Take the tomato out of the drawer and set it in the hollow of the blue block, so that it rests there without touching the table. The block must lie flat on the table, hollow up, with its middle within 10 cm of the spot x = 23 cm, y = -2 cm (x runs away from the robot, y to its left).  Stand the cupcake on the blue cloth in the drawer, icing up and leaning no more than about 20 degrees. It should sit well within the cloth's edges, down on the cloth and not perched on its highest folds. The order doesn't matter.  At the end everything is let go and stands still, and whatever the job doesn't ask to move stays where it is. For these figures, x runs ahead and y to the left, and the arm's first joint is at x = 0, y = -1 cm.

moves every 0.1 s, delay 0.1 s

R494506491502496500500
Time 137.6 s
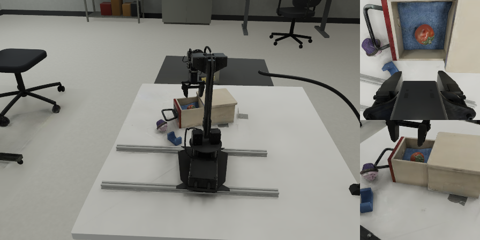C531 R514648534498599485403495478052

R488514481503494500500
R484517474503491501500
R482517473504490501500
R483516474503491501500
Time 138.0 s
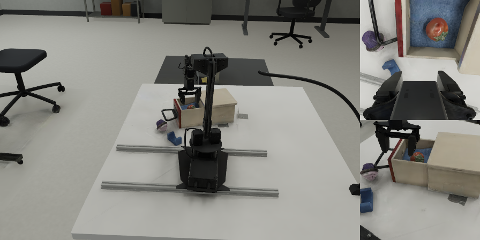C531 R509653528499599488405495469052

R482516474503491501500
R482517473504491501500
R482517473504491501500
R484517475503491500500
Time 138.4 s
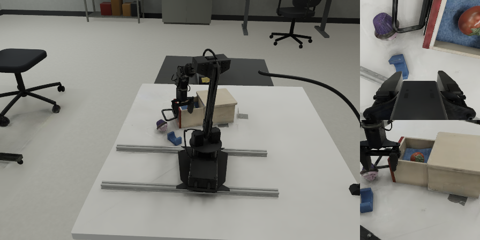C531 R502660518499600494410496456052

R486515479503492500500
R489513482503493500500
R491511486502495501500
R494508490501497501500
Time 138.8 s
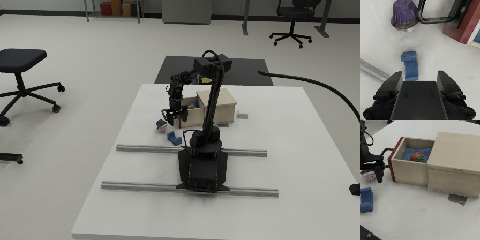C531 R496666510499600499417498445052

R496507492501498500500
R497508493501498500500
R498508494501498500500
R498507494501498500500
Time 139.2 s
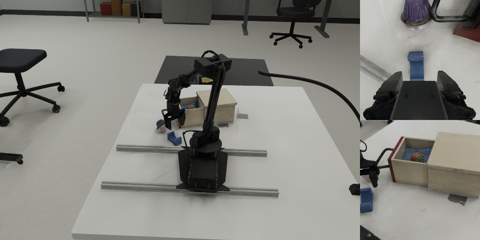C531 R495668508498600501419499441052

R498507494501498500500
R499506495
R500506497500500500500
R501507498501499500500
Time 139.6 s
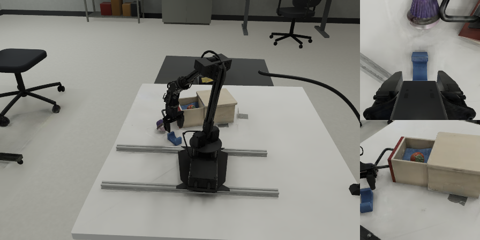C531 R493670507497600503421499439052

R502506498
R502504497
R501502499
R501502499
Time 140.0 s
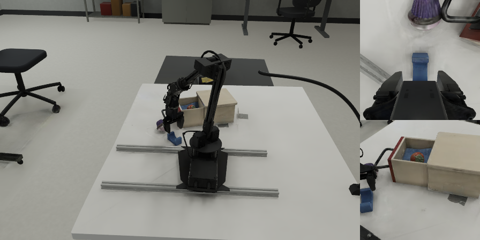C531 R494671506497600504422500438052

R502502498
R502502499
R501502499
R501502498
R502502499
R502503499
R502503499
R502502498
R502502498
R502502499
R502502499
R502502499
R502503499
R501502499
R501502499
R502502499
R502502499
R501502499
R501502499
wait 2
R502506499
R501510500
R502514500
R503516500
R502511499
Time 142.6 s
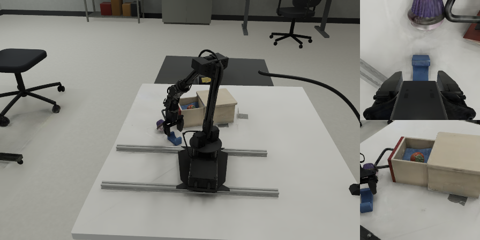C531 R493675506497600504422500437052

R502509499
R502509500
R503510500
R502509500
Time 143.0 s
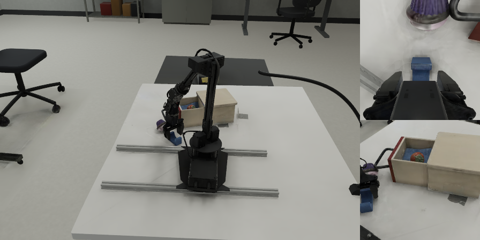C531 R494679506497600504422500437052

R502508500
R502508500
R503508500
R502505500499500499470
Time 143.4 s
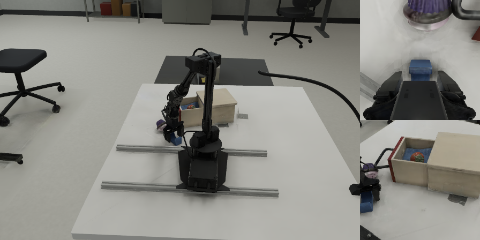C531 R494682506497600504422500438052

R502502500499501499470
R501501500500501500483
R501500500500500500493
R501500500499500500493
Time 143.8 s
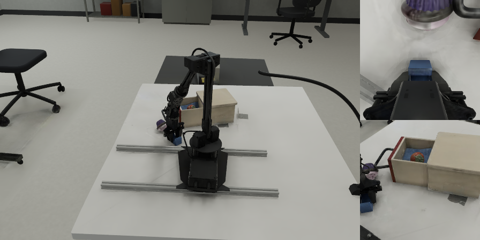C531 R494682506497600503422500438029

R501500500499500500493
hold
hold
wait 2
R505493501
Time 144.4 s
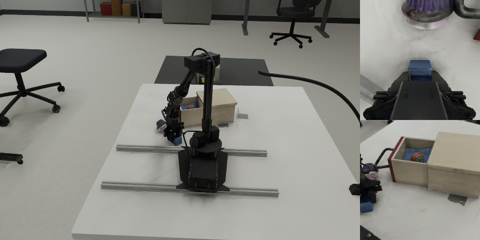C531 R494682506497600503422500437029

R509485502500499500490
R521484503501496500490
R530487506502493501490
R525492504
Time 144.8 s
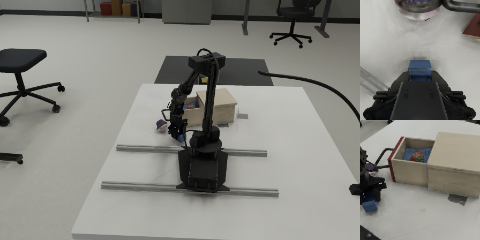C531 R500679507498600502427500432029

R527496504501499501490
R532499504500493500490
R538499505500495500490
R538499505501496500490
